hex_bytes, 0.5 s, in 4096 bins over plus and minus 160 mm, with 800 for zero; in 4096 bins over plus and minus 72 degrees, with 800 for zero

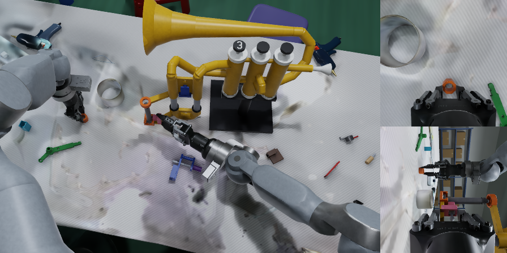R -95 922 450, -84 1 55, 0 -100 1, 35. L -375 1027 508, 0 100 0, -2 0 -100, 28. Camera 1046, 0 91 42, 100 0 0

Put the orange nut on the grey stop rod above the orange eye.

8018A07FE800800800FFF7FC800800800800800FFF
